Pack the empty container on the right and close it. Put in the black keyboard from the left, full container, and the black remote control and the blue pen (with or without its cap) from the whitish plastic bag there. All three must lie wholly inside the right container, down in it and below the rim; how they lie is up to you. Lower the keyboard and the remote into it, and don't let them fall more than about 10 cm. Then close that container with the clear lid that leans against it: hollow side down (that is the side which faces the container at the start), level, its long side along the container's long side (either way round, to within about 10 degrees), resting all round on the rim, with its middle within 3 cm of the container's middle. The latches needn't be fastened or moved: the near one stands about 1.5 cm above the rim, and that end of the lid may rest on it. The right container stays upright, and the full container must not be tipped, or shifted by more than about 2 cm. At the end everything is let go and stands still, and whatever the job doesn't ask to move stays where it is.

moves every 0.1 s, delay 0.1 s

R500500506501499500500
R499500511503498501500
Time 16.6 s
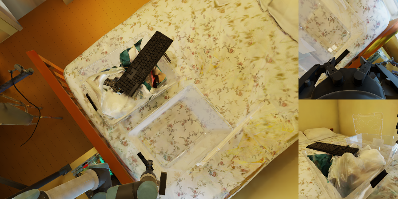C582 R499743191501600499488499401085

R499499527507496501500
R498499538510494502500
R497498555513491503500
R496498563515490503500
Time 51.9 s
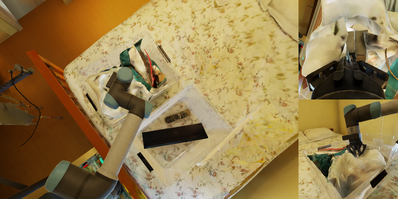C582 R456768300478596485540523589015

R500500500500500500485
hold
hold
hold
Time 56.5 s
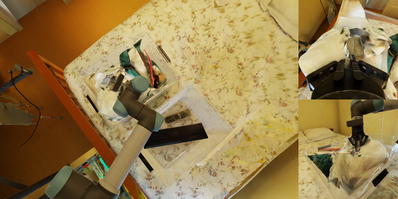C582 R457754299455589502538517591014

hold
R499500500
R497499502
R494498504
R492497506
R491497507
R490497508
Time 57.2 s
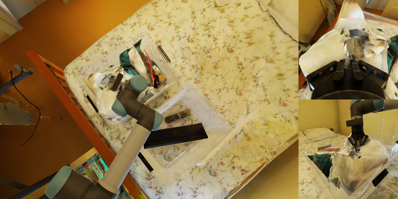C582 R455753300455589502538517591014

R489497509
R490498508
R492498507
R495499505
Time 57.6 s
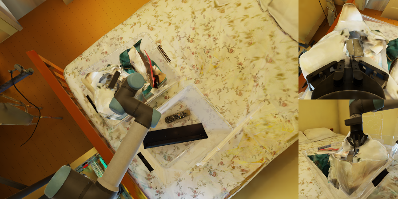C582 R452752302455589502538517591014

R496500505
R497501503
R498501503
R499501502
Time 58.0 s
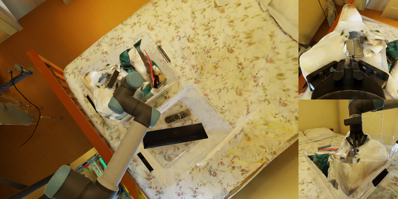C582 R451751303455589502538518591014

R499501502
R499501502
R499501502
hold
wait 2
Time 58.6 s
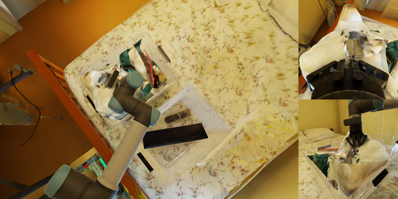C582 R451752304455589501538518591014

hold
R499500501
R498499502
R496499503
R494498505
R492498506
R490497507
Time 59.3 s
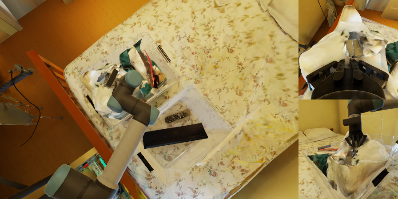C582 R449751305455589502538517591014

R491497507
R491498506
R494499504
R496499502
